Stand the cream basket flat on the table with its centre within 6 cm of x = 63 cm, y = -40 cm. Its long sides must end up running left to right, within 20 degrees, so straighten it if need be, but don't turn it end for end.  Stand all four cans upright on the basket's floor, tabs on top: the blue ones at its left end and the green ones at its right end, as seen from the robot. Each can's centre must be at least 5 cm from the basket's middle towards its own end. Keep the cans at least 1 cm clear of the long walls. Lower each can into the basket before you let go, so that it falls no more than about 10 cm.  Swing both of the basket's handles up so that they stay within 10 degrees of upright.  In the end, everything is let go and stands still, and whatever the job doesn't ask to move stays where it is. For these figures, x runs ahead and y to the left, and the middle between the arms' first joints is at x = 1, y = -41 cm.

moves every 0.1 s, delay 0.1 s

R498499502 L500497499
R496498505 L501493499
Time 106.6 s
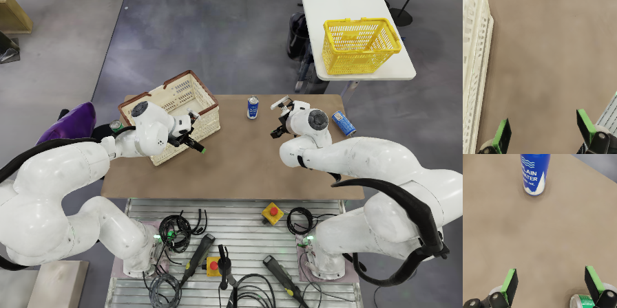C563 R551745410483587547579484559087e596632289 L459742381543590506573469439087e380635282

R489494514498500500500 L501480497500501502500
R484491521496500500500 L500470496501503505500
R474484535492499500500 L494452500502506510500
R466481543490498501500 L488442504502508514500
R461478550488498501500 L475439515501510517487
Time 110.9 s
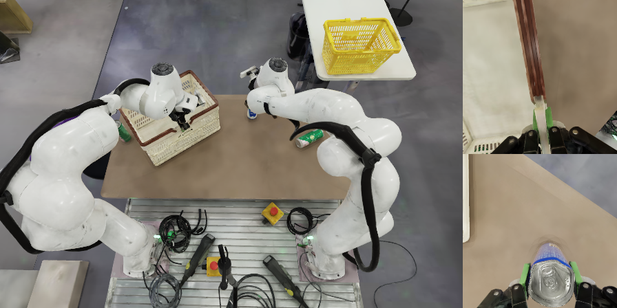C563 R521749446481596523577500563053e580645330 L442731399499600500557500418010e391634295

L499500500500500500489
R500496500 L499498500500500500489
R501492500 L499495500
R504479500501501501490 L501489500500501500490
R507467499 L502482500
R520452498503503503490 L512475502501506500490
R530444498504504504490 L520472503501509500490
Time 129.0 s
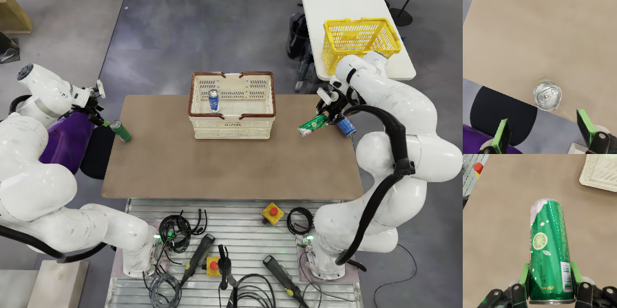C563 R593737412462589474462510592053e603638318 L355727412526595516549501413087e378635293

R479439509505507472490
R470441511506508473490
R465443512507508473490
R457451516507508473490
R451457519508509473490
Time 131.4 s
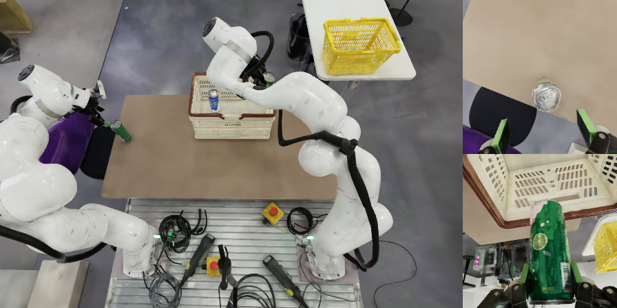C563 R534695431563577507501490599053e566656338 L356729411526595515549501413087e378635293

R498544505495500496490 L509534499
R496553506495501496490 L507530502
R496551505495501496490 L504524504
R497548504496500497490 L502516504
R497550503497500497490 L502518503
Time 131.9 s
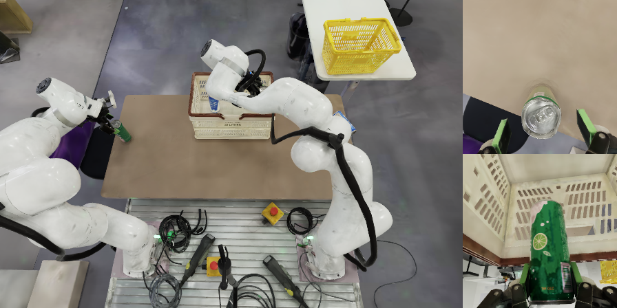C563 R533719433569573500501498600053e564663344 L360743411526595515549501413087e379635297

R499549502 L502514502
R499546501 L502509502
R499535500 L500503502500500500460
R500525500 L499501501500500500460
R500516500 L499501501500500500460
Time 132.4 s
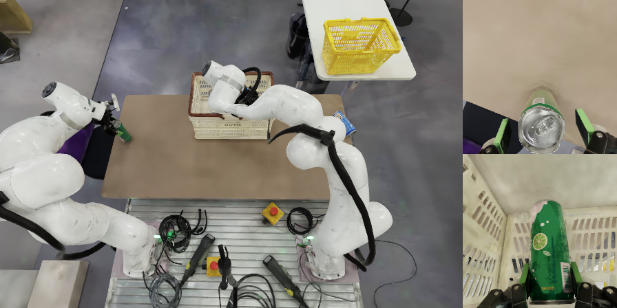C563 R532741433570571499501500600053e562668347 L361748411526595515549501413079e380635300

R499512500 L499500501500500500460
R500508500 L500501501500500500460
R500505500 L500501501500500500460
R500502500500500500517 L500501501500500500460
R499501500500500500517 L500501501500500500460
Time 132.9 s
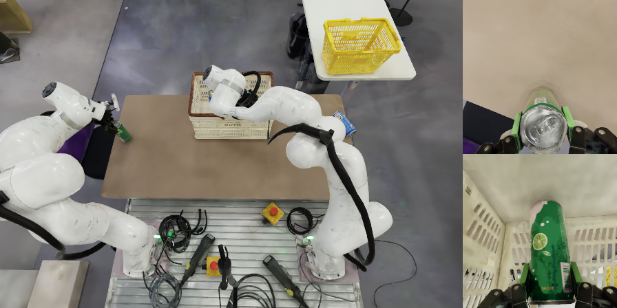C563 R532746433570571499501500600053e562669348 L361748412526595515549501413054e380635300

R499500500500500500517
R499501500500500500510
hold
hold
hold
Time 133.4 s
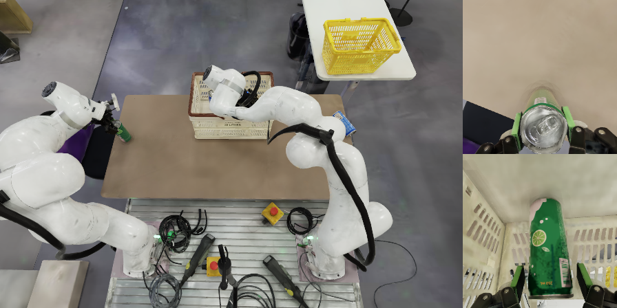C563 R532746433570571499501500600070e562669348 L361748412526595515549501413054e380635300

hold
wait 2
R500496500 L500497500
R501492500 L500493500
R501481499501500501500 L501480500
R502472499502501502500 L502467500
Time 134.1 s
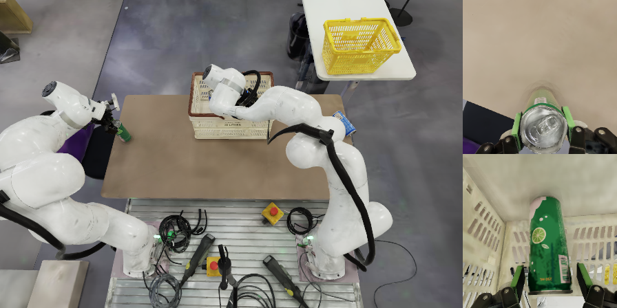C563 R532744433570571499501500600070e563668347 L361747412526595515549501413054e380635299

R506456497507503506500 L506448500501497499490
R510447497512504510500 L509440500501494499490
R522442493517505515500 L519434502501492499490
R532446490519506517500 L526435504500491499490
R547462487519507518500 L537441507501491499490
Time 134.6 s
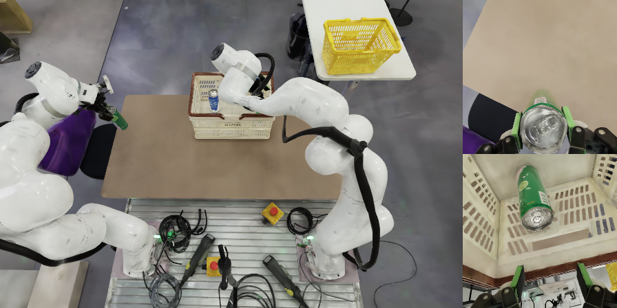C563 R538718433557581510510480597070e574651333 L367720414526594519556501417054e378635287

R554474485519508519500 L542445508501491499490
R561492483519508520500 L551455509501490499490
R563501483518508520500 L555461510501490499490
R563514482517508521500 L561471512501490499490
R561518485516507522500 L562476513502490498490
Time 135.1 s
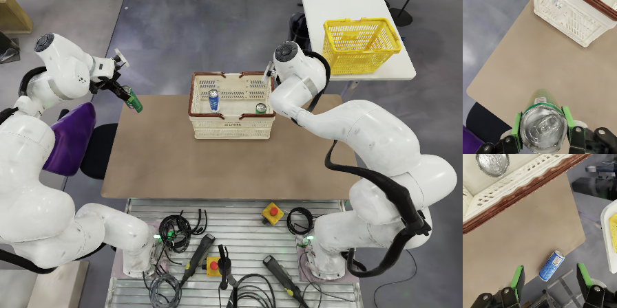C563 R568707427530590532537458583070e592633295 L393696420525593525569501428054e381635284

R560523485516507522506 L564483515502490498490
R559524484516508522506 L565487516502491498490
R556526485515507523509 L565490516502491498490
R556526485514507524500 L565491516502490497490
R549523487511506522507 L566492515502490497490
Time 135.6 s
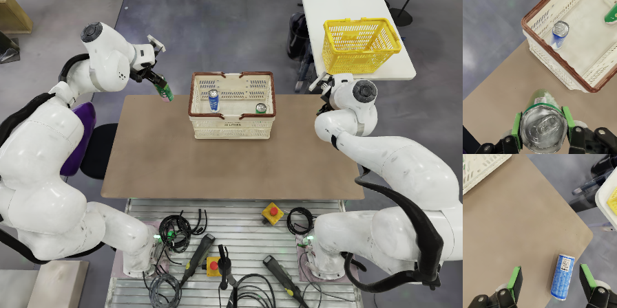C563 R600719421501585553566459563079e602634274 L428690429525591532580499440054e387634290

R543520489510504520500 L565492515502490498490
R537518491509503518505 L565492516502490498490
R537519491509504518500 L565492516502490497490
R536520490508504518500 L565492517502491497490
R536521491508503518500 L565492517502491497490
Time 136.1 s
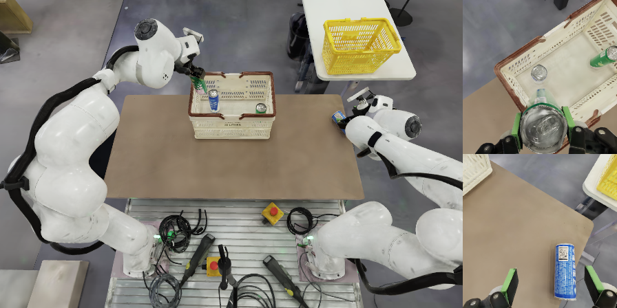C563 R622729416480572566583476551087e626641269 L464689437524589538589496454054e397635303

R541527490508503520500 L566492517503490497490
R544531490508503521500 L566493517503490497490
R538534491506502516500 L565496517502491497490
R530533493504501510500 L564497517502492497490
R514525498501500503500 L554500515502494499490
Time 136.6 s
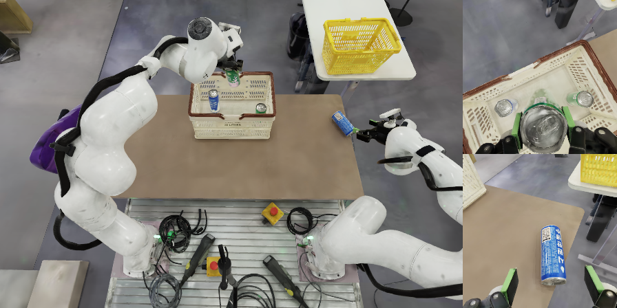C563 R644744411464555575590499544087e653662261 L499689446523587544594491468054e411641320

R505519501 L545502512502496499490
R500509501 L525503509
R500504499 L513503507
L502498503
R498501499 L500493501
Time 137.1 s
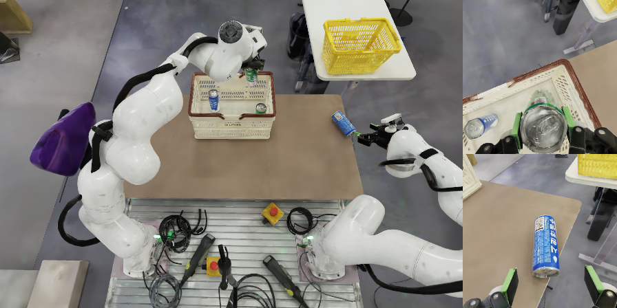C563 R647750411463554575589499545087e658666262 L516694450522586546596490472054e422650330

R498501499 L498493501
R498501499 L497494501
L498494501
L498494500
L498496500
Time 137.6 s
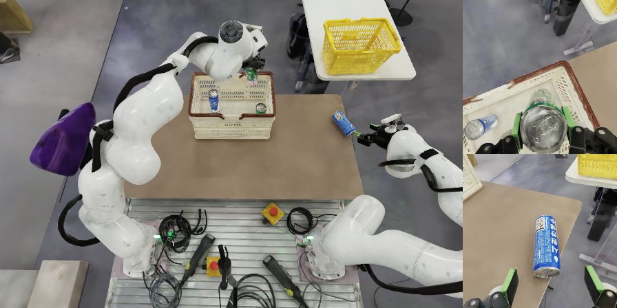C563 R646750411462554575589500545087e658667261 L516693451522586547596490472054e423650330

L499498500
hold
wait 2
R496507504 L501507501499500501490
R493514509 L502514502498500502490
R489524517 L506532505494500505490
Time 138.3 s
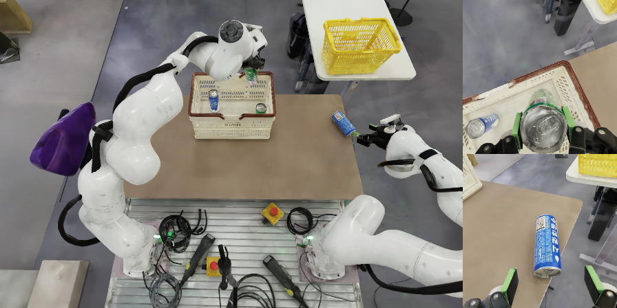C563 R645752411462554575589500545087e659668263 L516694451521586546596491473054e423651331

R489529521 L509543508492500507490
R492525518 L511550510491501508490
R496518514 L511549510492501507490
R499513510 L506549507493500506490
R498514509 L505550505494500505490
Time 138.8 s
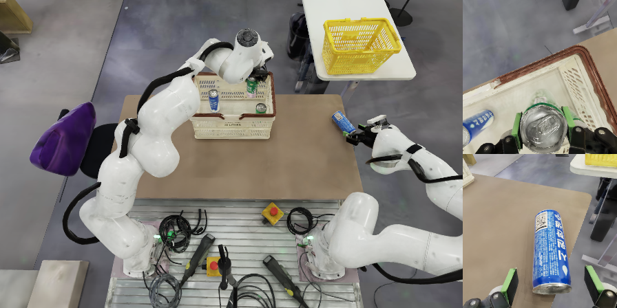C563 R640763419462554575589500545087e668676275 L520718454510594534596499474054e432664341

R497511509 L503549503496501502490
R499507507 L502545502
R501502502500500500460 L500534501
R502500500500500501460 L499526499
R501499500500500501460 L500516499
